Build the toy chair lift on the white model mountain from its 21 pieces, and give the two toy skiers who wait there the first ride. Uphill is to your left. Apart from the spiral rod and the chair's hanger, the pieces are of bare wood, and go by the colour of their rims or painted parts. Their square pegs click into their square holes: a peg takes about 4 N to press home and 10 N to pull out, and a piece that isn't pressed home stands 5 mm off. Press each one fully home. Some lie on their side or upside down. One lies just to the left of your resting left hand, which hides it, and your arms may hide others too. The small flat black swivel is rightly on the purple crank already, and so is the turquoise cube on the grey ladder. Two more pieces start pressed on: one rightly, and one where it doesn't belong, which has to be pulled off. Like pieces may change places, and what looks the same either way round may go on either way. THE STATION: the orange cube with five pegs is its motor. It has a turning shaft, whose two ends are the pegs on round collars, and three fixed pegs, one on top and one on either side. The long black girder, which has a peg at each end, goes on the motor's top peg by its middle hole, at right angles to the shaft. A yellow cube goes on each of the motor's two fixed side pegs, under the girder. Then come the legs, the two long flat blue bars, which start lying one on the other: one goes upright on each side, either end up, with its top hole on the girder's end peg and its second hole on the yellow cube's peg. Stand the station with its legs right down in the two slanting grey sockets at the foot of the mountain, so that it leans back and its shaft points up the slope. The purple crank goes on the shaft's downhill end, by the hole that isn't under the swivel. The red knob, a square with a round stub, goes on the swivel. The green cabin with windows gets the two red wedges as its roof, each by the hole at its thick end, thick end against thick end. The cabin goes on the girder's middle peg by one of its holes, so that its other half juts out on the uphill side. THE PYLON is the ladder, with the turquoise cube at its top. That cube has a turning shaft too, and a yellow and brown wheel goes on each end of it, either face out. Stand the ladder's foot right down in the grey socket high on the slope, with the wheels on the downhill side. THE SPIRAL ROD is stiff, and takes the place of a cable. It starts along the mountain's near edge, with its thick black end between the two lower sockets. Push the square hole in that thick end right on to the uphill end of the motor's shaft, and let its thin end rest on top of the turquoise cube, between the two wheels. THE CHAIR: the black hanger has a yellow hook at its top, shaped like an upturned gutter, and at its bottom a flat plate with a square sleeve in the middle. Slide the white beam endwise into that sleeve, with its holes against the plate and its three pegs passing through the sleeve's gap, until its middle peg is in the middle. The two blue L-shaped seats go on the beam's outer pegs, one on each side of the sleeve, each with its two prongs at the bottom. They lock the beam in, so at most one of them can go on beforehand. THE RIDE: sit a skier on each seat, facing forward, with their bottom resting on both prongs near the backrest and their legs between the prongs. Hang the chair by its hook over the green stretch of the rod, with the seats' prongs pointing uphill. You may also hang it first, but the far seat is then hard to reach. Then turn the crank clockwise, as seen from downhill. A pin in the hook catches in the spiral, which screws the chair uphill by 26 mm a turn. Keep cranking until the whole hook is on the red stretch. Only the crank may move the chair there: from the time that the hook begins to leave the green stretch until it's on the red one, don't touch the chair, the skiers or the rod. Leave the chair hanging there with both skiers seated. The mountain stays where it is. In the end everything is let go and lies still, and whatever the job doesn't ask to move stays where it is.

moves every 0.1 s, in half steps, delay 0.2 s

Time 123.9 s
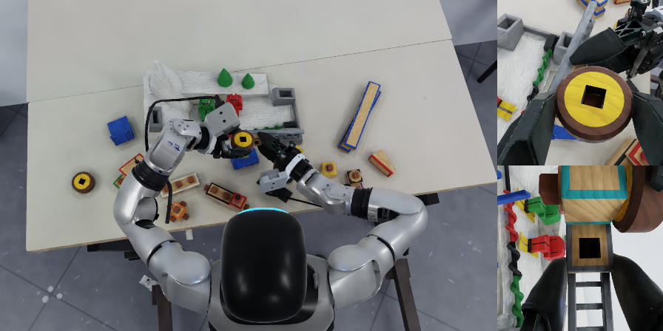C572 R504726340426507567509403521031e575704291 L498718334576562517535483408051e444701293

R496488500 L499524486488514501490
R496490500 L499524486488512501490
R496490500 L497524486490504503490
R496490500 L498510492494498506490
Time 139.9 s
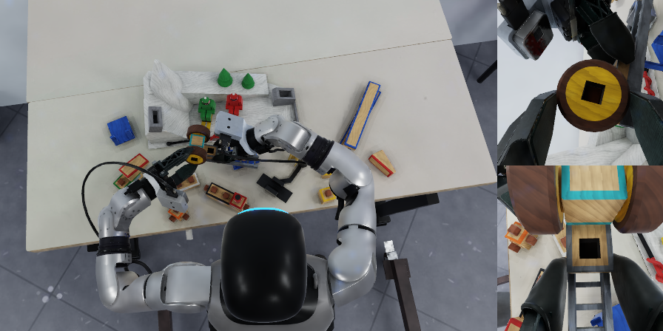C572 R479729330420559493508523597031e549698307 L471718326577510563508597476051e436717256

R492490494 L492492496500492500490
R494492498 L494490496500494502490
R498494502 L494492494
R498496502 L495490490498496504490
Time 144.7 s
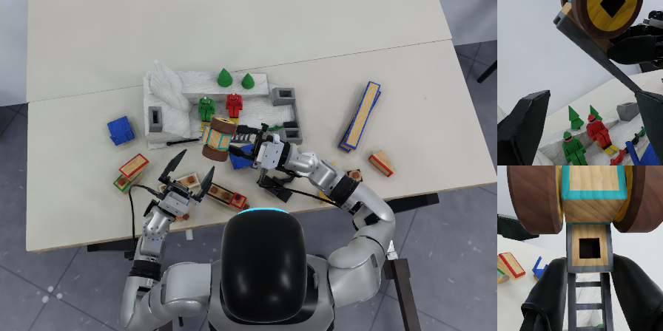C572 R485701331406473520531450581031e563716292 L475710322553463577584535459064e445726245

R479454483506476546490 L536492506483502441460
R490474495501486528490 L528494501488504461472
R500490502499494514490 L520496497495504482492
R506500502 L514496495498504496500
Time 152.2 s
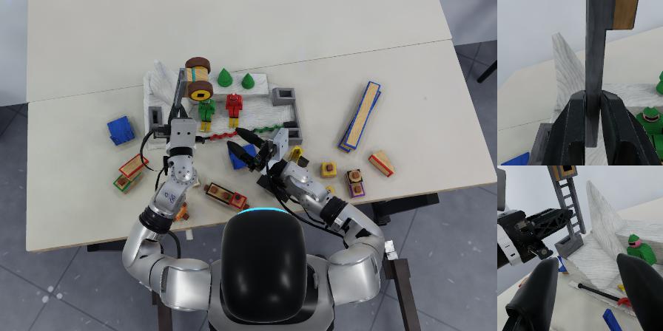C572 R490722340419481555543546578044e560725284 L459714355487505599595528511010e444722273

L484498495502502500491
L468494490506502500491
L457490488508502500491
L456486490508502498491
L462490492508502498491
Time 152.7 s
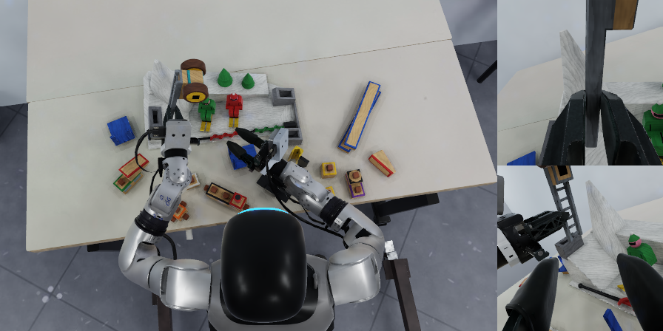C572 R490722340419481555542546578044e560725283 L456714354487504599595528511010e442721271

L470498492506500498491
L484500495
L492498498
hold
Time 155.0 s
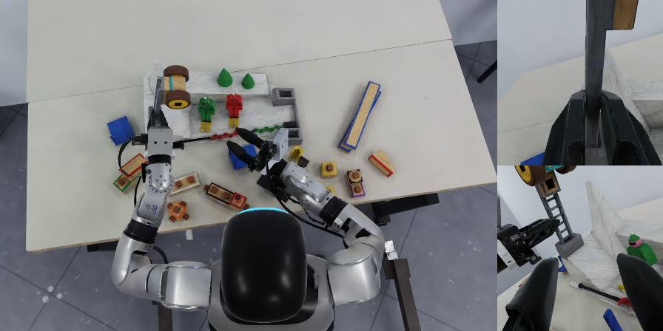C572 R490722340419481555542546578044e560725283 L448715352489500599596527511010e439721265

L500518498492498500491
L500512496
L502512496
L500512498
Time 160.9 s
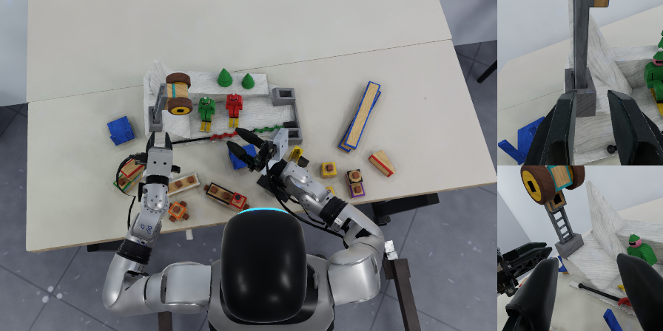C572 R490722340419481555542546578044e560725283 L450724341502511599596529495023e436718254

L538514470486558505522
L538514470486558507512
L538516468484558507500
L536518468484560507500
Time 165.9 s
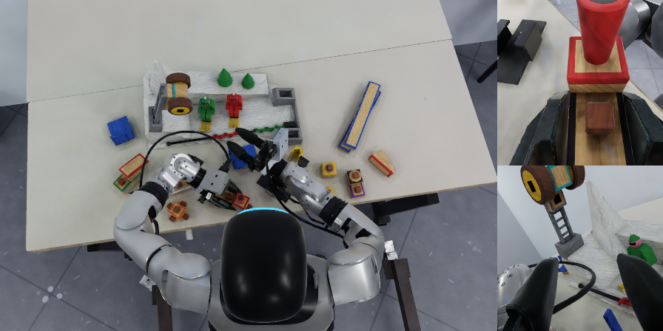C572 R490722340419481555542546578044e560725283 L494751307578550462456501410033e443710286

L500506494498500502487
L500506494498500502487
L500506494
L500504496
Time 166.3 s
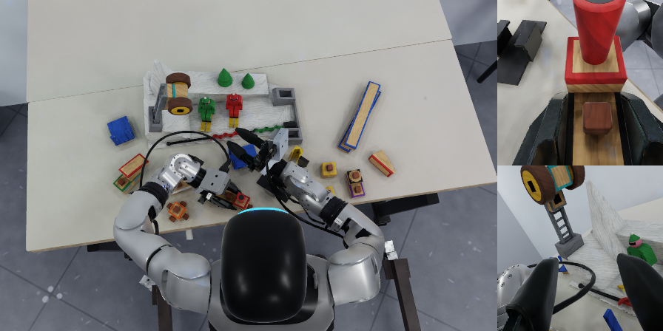C572 R490722340419481555542546578044e560725283 L494751307578550462456501410031e443710286

L498504496
L498506494
L498504494
L498504496
L498504496
L498504496
L498504496
L498504496
L498504496
L500504496
L498504496
R528498509505510486500 L498504496
R553496517509520472500 L498504496
R573480520520526457500 L498504496
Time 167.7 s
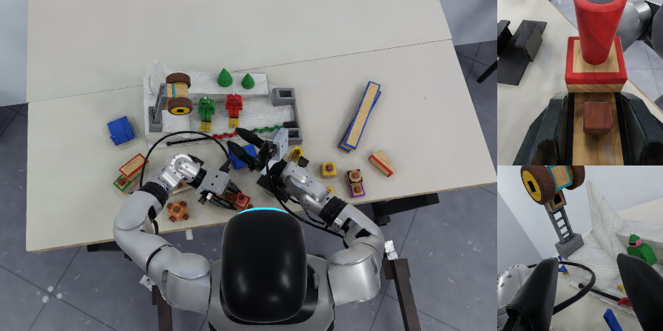C572 R490722340419481556543545578044e562724283 L494751307578550462456501410031e443710286

R571464516529526453500 L498504496
R564448509539522452500 L498504496
R554438503545516452500 L498504496
R538432496550508455500 L498504496
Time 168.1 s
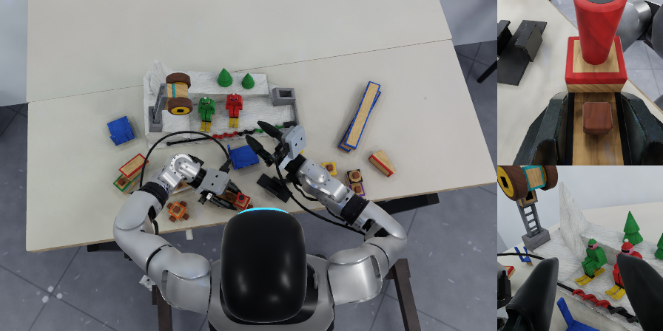C572 R502720344425494565563523575044e571718283 L494751307578550462456501410031e443710286

R526426491552502455500 L498504496
R509428484554496457500 L498504496
R501432480554492457500 L498504496
R488438471554486461500 L498504496e502492508
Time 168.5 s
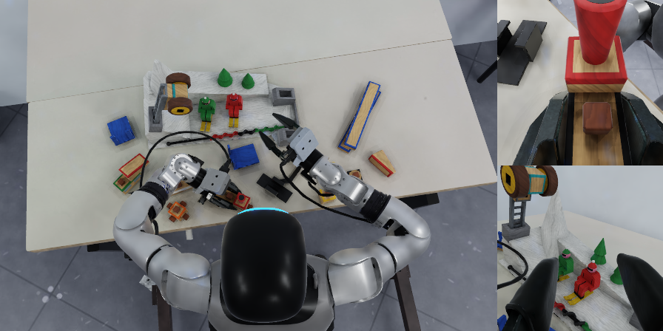C572 R509709342425496566566483574044e579708283 L494751307578550462456501410031e443710286

R482444467554484461500 L498504496e502490508
R472452462554480461500 L498504496
R468462460552476461500 L498504496
R462476454550474459500 L498504498
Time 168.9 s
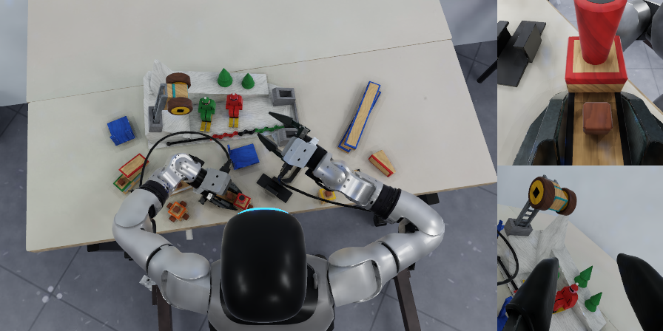C572 R506699337418495557550447568044e582700285 L494751306578550462456501410031e443709287

R463486452548472459500 L498504498
R463496450548472459500 L496504498
R467506452546472460500 L496504498
R469514450546470460500 L496504498
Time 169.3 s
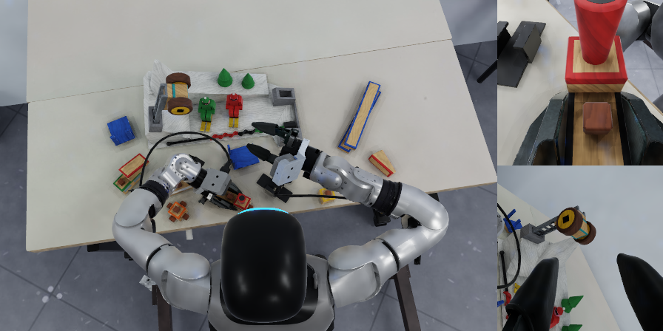C572 R499694327408500539523420555044e581695288 L494751306578550462456501410031e443709287

R471520450544468458500 L496504498
R473528452544468458500 L498504498
R476534455544470458500e485496521 L498504498
R484542459544470458500 L496504498
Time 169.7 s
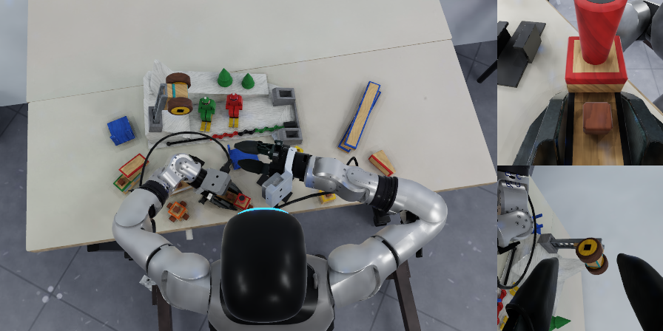C572 R492695317403515522493406532044e580692291 L494751306578550462456501410031e443709287

R488544463544470458500 L496504498
R494548470546472456500 L498504498
R497554474544472456500 L498504498e502492506
R505556480544474456500 L496504498e502492508
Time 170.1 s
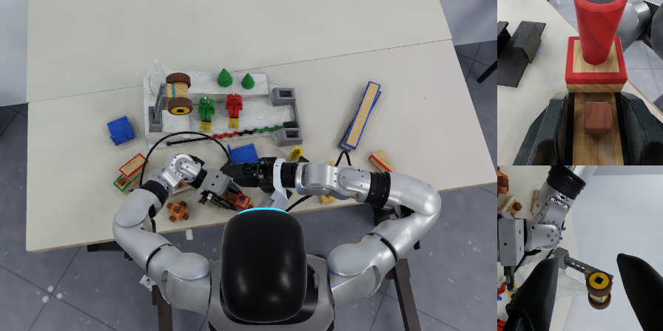C572 R489702309406534508466406503044e577691294 L494751306578550462456501410031e443709287

R509558484544474456500 L496504498
R514556495546476458500 L496504498
R516556499548476459500
R520554509548478459500
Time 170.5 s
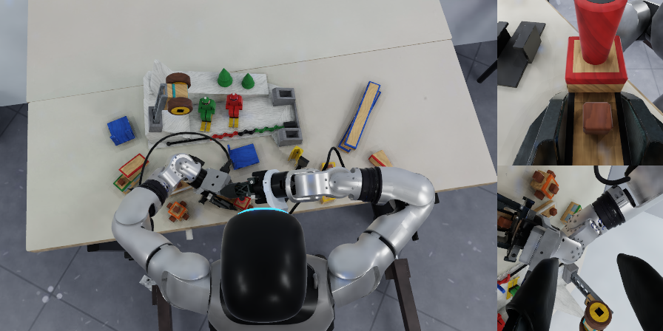C572 R489711303417556503446421471044e573689298 L494751306578550462456501410031e443708288

R521552513550478459500
R527548521550480459500
R529546528552482459500
R528540534554482459500e479502515
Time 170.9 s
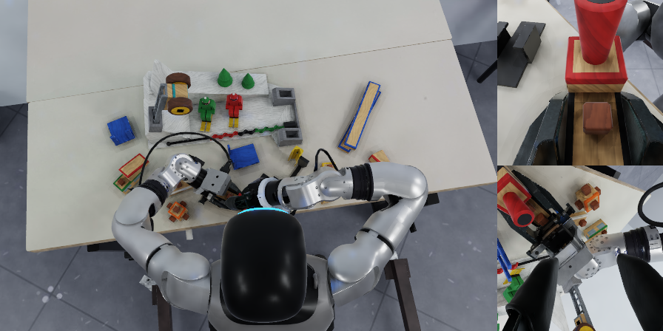C572 R492720302432572509437448442044e570687301 L494751306578550462456501410031e443708288

R528534540554482461500e477504513
R529526548556482463500
R529520554558484463500
R527512556558484465500
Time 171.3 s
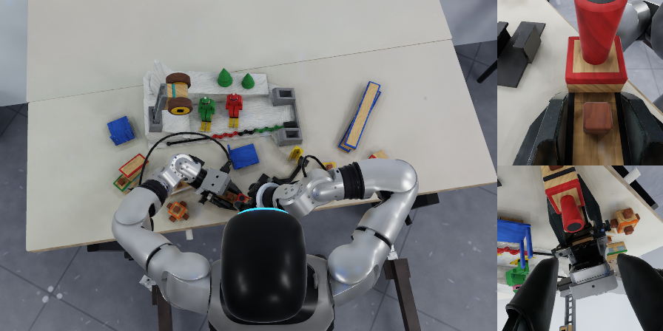C572 R497727306447581525439484423044e566686303 L494751306578550462456501410031e443708288

R525508555558486467500
R525500559560486467500
R519496557562486469500
R517486557564484471500 L498486500
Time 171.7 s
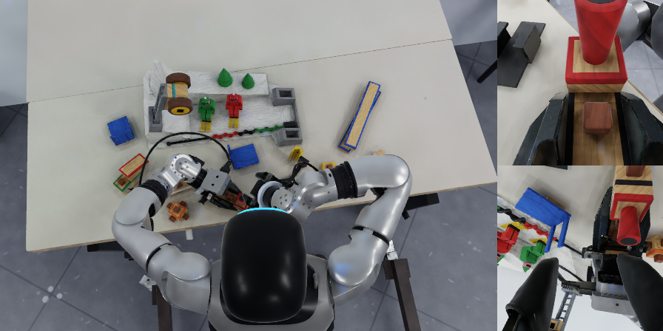C572 R501729314460579547449523417044e562685305 L494751306578550462456501410031e443708287

R513482555564484471500 L498470502500500500490
R511474557566484473500 L488448507506498498490
R507470554564484473500 L483426519514498495490
R507466554563486475500 L468412540535494490490
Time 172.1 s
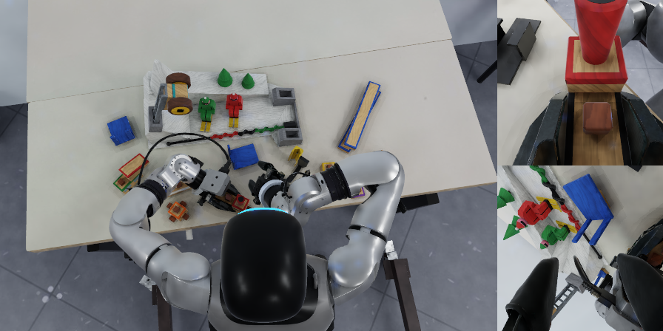C572 R503728322465564568465558427044e559684307 L493750305576551461456498410031e441706287

R503466550563484475500 L457410556549492487490
R504476538543492484500 L456414568561490483490
R503484524524498493500 L464416576567490484490
R503490514510502499500 L480428583569486484490
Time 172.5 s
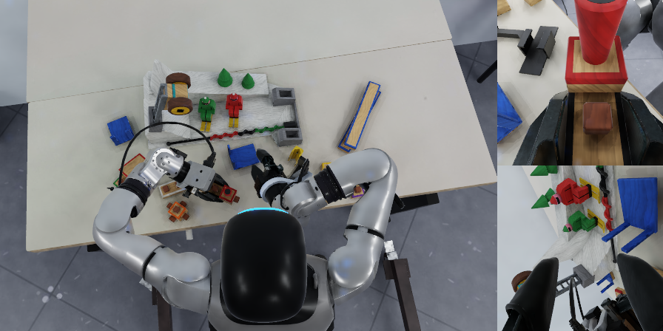C572 R504724328464544582482583448044e556684307 L486739310579556473459513410031e436700284

R501492512506502500500 L489436586571486488490
R501494510 L509446585571486488490
R503494512 L523452585571486488490
R504494508 L544464584571488488490
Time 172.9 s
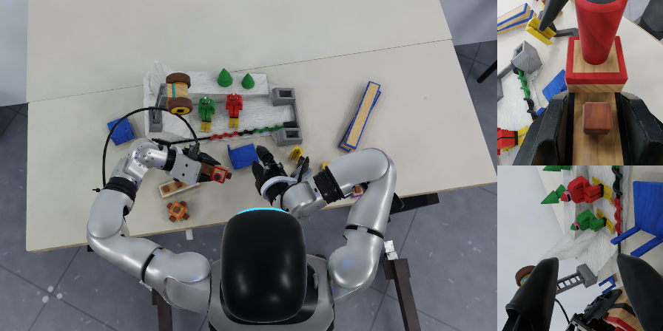C572 R504723330464540584484586452044e555684308 L482731322583555499468547418031e435697282

R502496506 L556470585569488488490
L562478577561490489490
L560484569553490491490
L551488555542490494490
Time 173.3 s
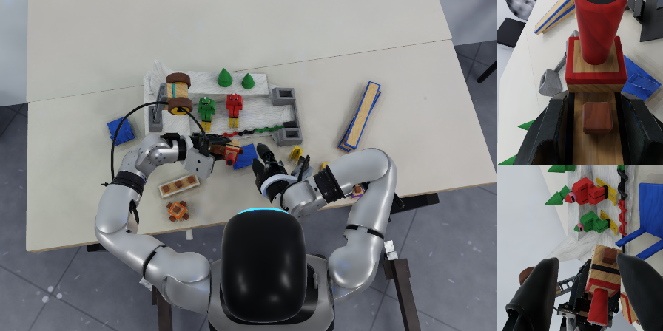C572 R504722331464538585483587454044e555684308 L490729336585546524477575438031e438700286

L544488544534492496490
L527482527522496495490
L517476515514500495490
L503474510508500494490
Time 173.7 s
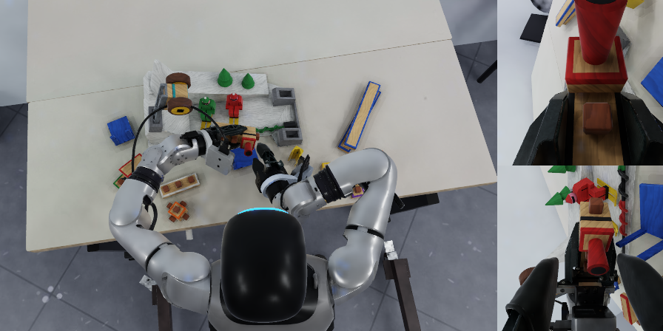C572 R504722331465538585483587454044e555684308 L499731344584539537480586454031e442704289

L504474508506500494490
L504472506506502494490
L506472506506502494490
L504476504506502494490
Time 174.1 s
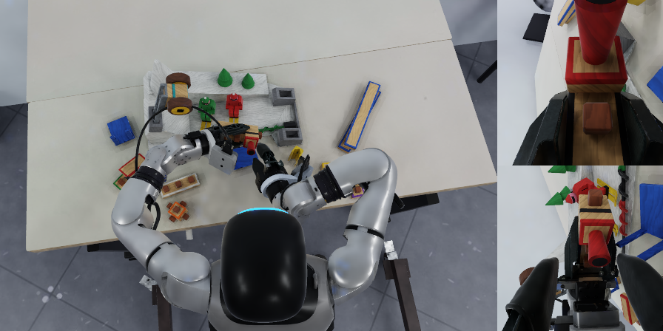C572 R504722331465538585483587454044e555684308 L499731344584538539481587455031e443705290

L502484504
L502490502
L500494502
hold
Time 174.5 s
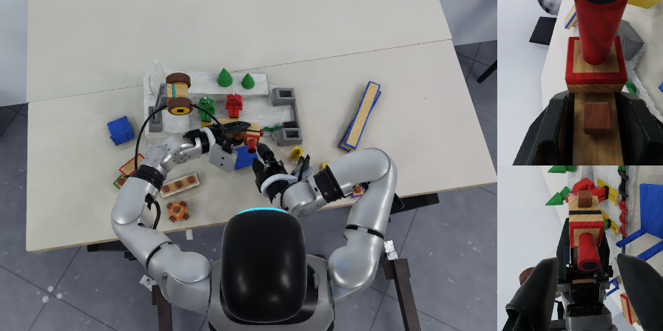C572 R504722331465538585483587454044e555684308 L500729345585535539482589458031e443704290

hold
hold
R495506516500508496500
R493510528500514492500
R495512526500514492500
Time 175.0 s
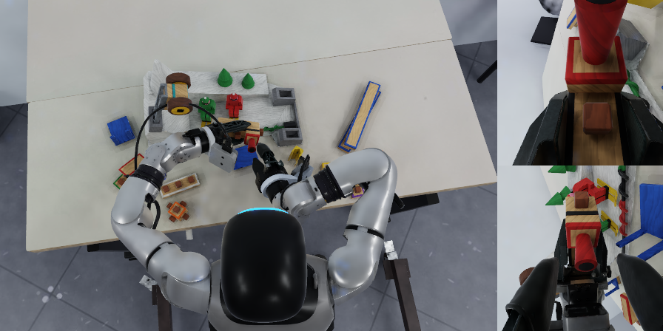C572 R504722331465538586484587454044e555684308 L500728345585535539483589458031e443704290

R501512522498510494500
R499510520498506496500
R495512520
R493506518
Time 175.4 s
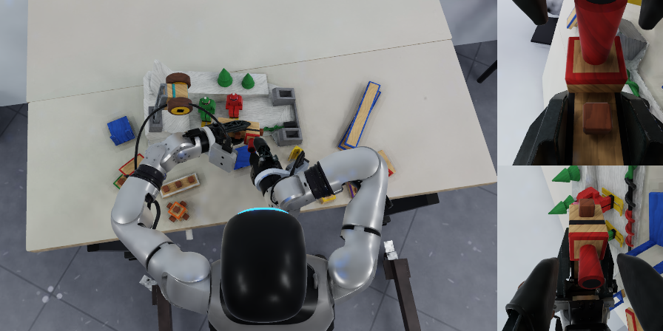C572 R503724336472539588484588456044e551685308 L500728345585535539483589458031e443704290

R495504512
R495504510
R493506512
R493506514
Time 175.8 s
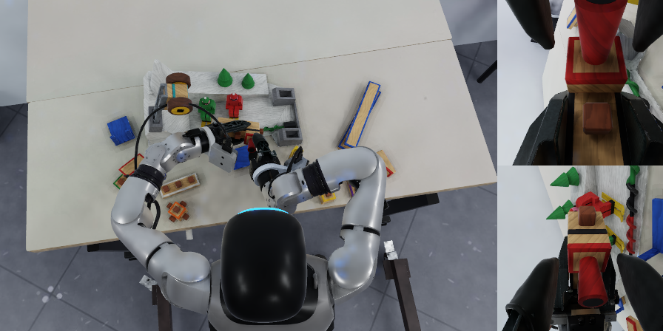C572 R503725338473539588484588456044e551685309 L500728345585535539483589458031e443704290

R493506510
R496504506
R496502500
hold
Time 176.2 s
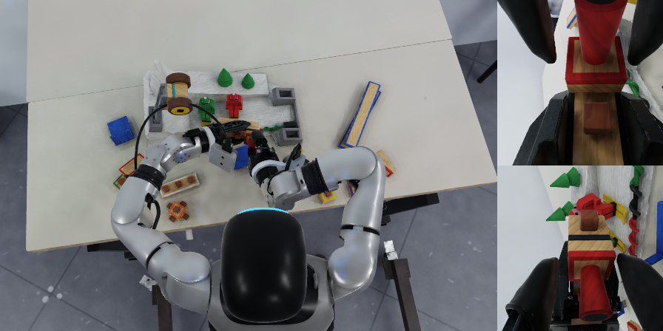C572 R502726340473539588485588456044e550685309 L500728345585535539483589458031e443704290

hold
R498502498500502502473
R498502498500502502473
R500502500500502500484
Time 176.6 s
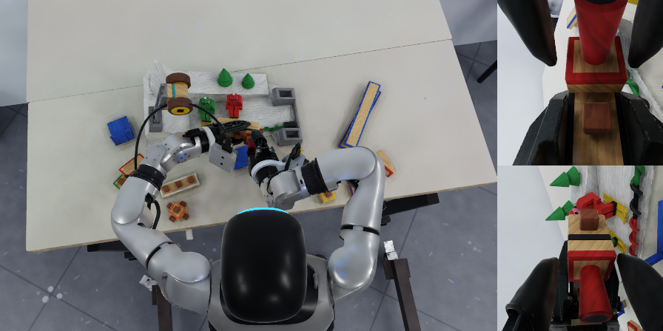C572 R502726341473539588485589456039e550685309 L500728345585535539483589458031e443704290

R500500500498500500487
R500500500498500500487
R500500500500500500487
hold
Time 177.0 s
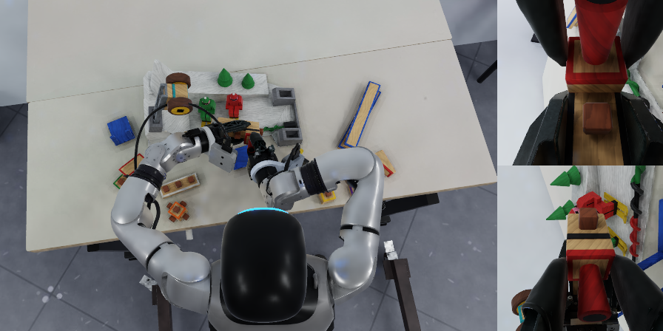C572 R502726340473539588484589456031e550685309 L500728345585535539483589458031e443704290

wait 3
R498498496500498500490 L496504506500496502490
R494498492498496502490 L489506511500494504490
R494498492 L489506511500494504490
R495496490496494502490 L487510513498492504490
R493496488494494502490 L485512517498490504490
R491496487494492504490 L483512519498490506490
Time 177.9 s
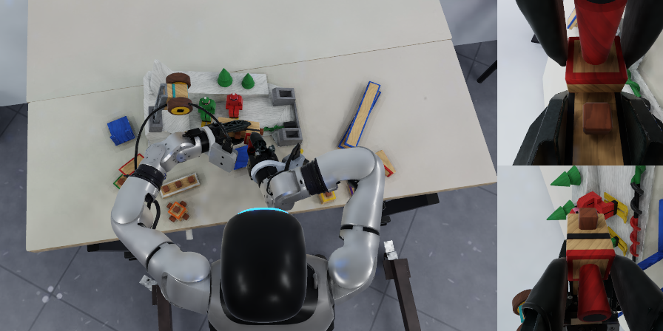C572 R502726340473539588484588456031e550685309 L500728345585535539482589458031e443704290

R487496485500492504490 L477514525498486508490
R483496481506492504490 L472518529498484508490
R483498481508492502490 L468520528498482508490
R485498483502492502490 L468520528498482508490
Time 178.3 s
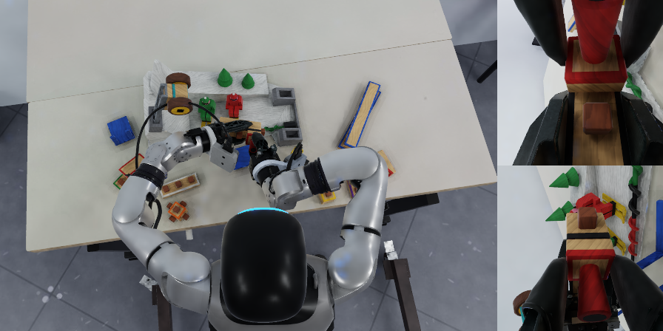C572 R503725340473540588484588455030e551684309 L501728345586534538483589459031e443704291

R498500498496498500490 L492506502
L500506498
L498506498
L498506500
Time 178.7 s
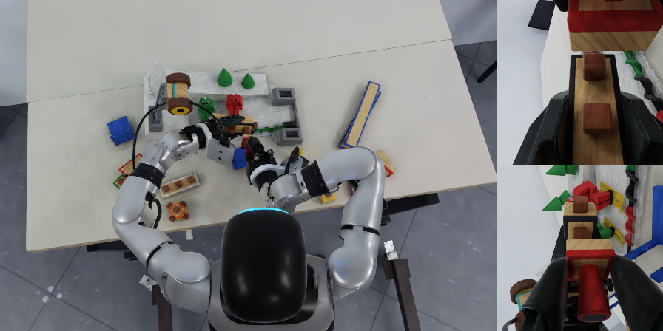C572 R500725338469539587485588455030e550685309 L496730350581537545484589456031e443704291

R498496500 L500506498
L498506500
L498504500
hold
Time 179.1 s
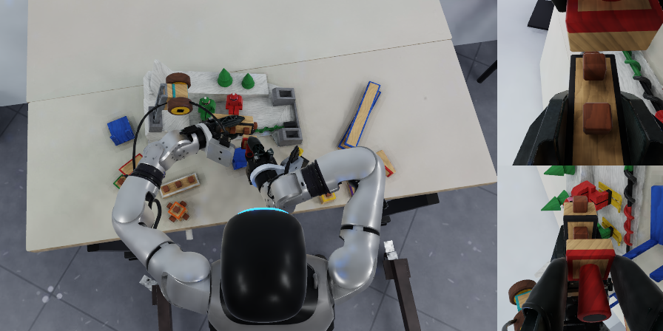C572 R500725338469540586485588454030e550685309 L496730349581538545483588456031e443704291

hold
hold
R519496489498504502490 L498500496496486500490
R537492478494506504490 L496500494492474498490
R566490467488514507490 L501494486488464495490
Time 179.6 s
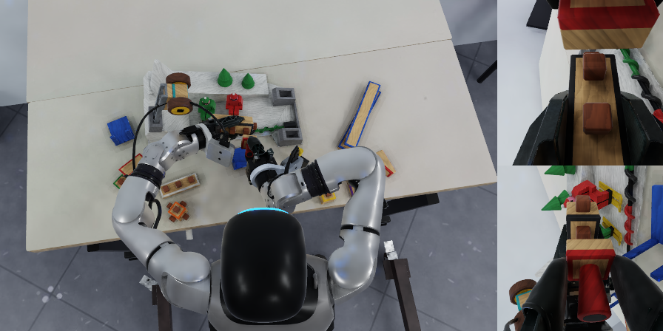C572 R500725337469539586485588454030e551685308 L496731349580539546483588456031e443704290

R582492460483516511490 L503484486488460491490
R605492452479524515490 L501486482488458493490
R619492446475528519490 L499486480488458493490
R593498453477522517490 L497488478486458493490
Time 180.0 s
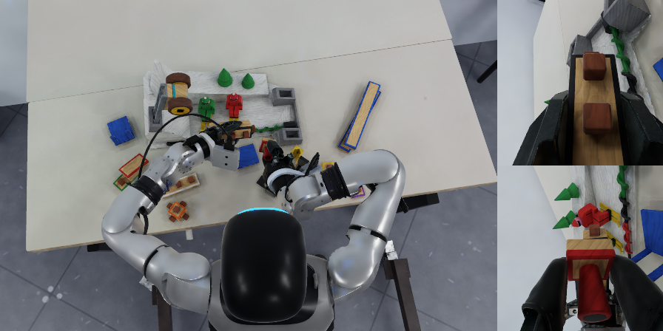C572 R513722334476542587476584452030e561682305 L495731347570541558494585447031e439704285

R560502463481514513490 L491488475486456493490
R525508473485504509490 L484490469486454491490
R525504483492506506490 L478490463486454491490
R527492487496506506490e526588465 L455486446487456483490
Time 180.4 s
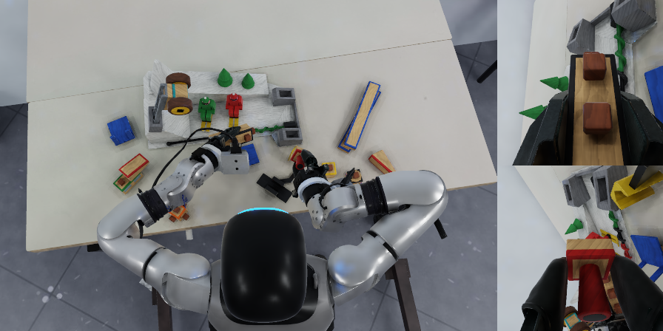C572 R529721327484551585461576447030e576681295 L495730343555544571512580441031e437705282

R532476496502508506490 L436482430489460477490
R546480492498512508490 L428480432495470476490
R555488485491516510490 L443470443501482476490e461458406
R563492481487520513490 L458466458507490476490e472446420
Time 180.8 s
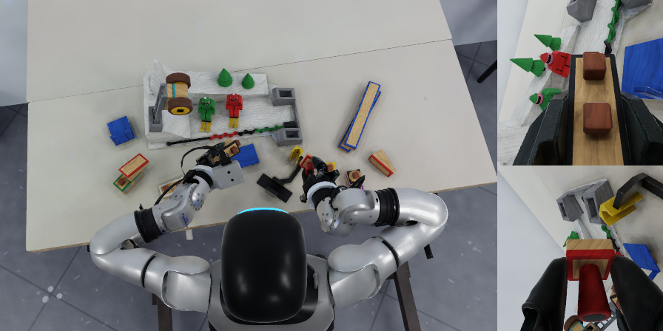C572 R534722324487556582455570445030e581694288 L485731333539548578535571439031e433704274

R567492482485522513490 L470462468509494478490
R577502482479530517490 L479462481511496483490
R587506483475538521490 L485466485511496485490
R585518487469546526490 L481472487509496486490
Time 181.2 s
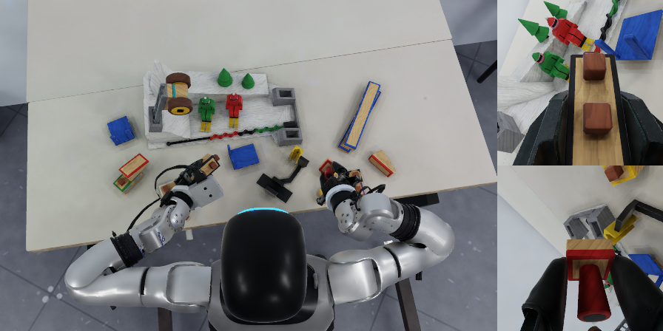C572 R545722320492562578442561446030e586700277 L475729324536546581548565442031e428696259

R577524490466550528490 L477474485509496488490e501490448
R558538497462550530490e512474471 L459468472509492480490
R544548500460552530490e511464485 L442468457509488474490
R525556513462552528490 L443488445500488464490
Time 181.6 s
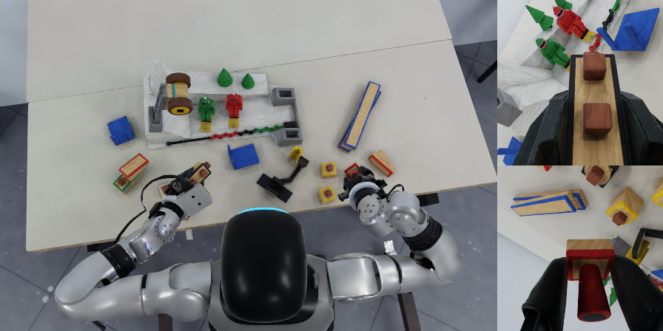C572 R559725318502575567422542455030e588701268 L470728319536543583558559444031e428690250

R509568517460552530490 L463504444492494456490
R499574510469536522490 L487524449483498447490
R498578498475524515490 L500538454477498443490
R500556492486510505490 L508548466480500457490
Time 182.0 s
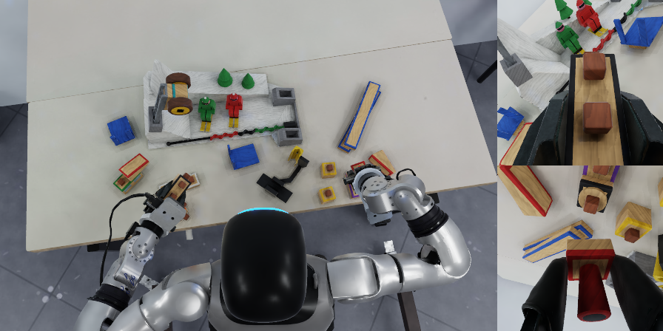C572 R563732322505586551406521474030e589696269 L460727310537535586575543450031e433695232

R504528494492504500490 L507554476486500471490
R504510494 L507540482491502487490
R502508494 L505528484492502494490
R502508494 L505514486494502498490
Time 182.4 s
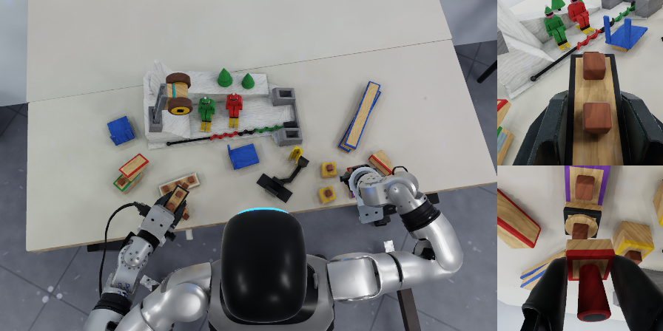C572 R562739322504590544403515479030e588700271 L460733307544532584583521449031e436699229

R504508492 L505510488
R502506494 L507508488
R502504496 L507506490
L504504492
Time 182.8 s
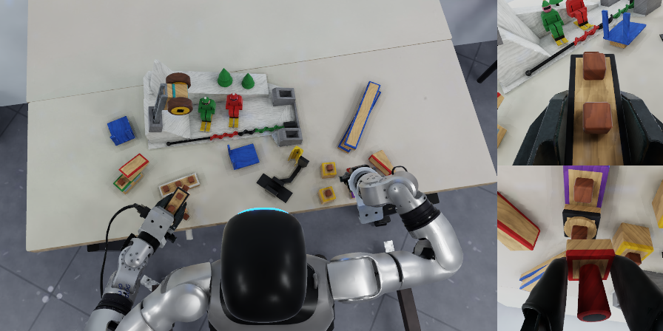C572 R562740321504590543403514479030e588700271 L460735306544532584583519448031e436700229

L504502496
L504500496
hold
hold
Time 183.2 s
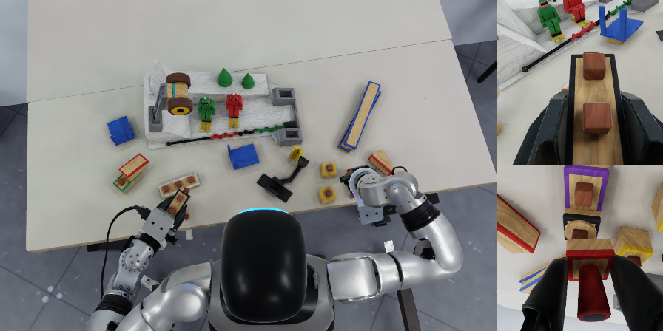C572 R562740321504590543403515479030e588700271 L461736305545534583583518448031e436699229

hold
hold
R506502498502504498490
R510504499504508498490
R508506500504506498490
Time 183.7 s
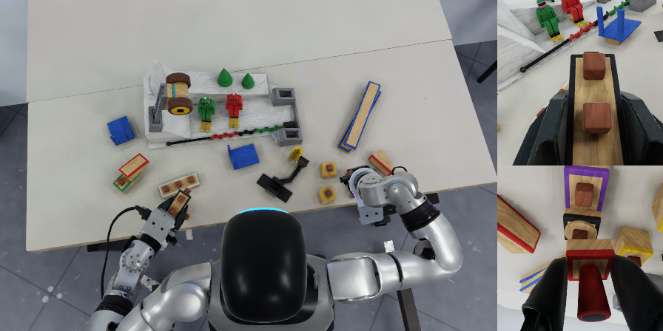C572 R562740321505590542403515479030e588700271 L461735305545534583583518447031e436699229

R502504506
R500506504
R498508502
R500508502
